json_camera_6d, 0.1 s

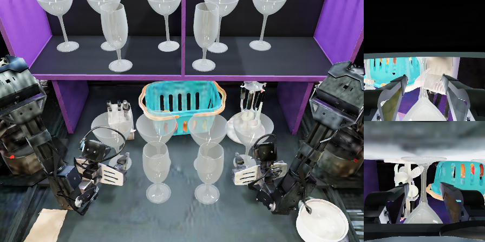R 197 99 937, -19 -50 84, -98 14 -14, 52. L -195 97 938, 34 -47 81, -94 -24 25, 52. Camera 745, 1 -75 -66
{"right": {"position": [0.197, 0.099, 0.937], "rotation": [0.046, 0.854, 0.518, -0.981, 0.137, -0.139], "gripper": 0.052}, "left": {"position": [-0.195, 0.097, 0.938], "rotation": [-0.081, 0.848, 0.524, -0.936, -0.245, 0.252], "gripper": 0.052}}

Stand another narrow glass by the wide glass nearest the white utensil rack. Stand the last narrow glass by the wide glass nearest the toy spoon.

{"right": {"position": [0.203, 0.096, 0.937], "rotation": [0.045, 0.855, 0.516, -0.983, 0.130, -0.130], "gripper": 0.052}, "left": {"position": [-0.199, 0.093, 0.939], "rotation": [-0.082, 0.847, 0.525, -0.941, -0.240, 0.240], "gripper": 0.052}}
